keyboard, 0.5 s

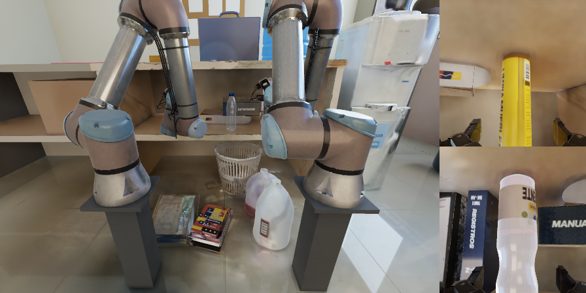R 278 158 1072, 20 20 96, -98 0 20, 88. L -223 204 1066, -14 31 94, -99 1 -15, 87. Camera 333, 0 38 92, 100 1 0

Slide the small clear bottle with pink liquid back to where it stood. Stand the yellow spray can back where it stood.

R> d5 f5 w23 L> a5 f4 w22
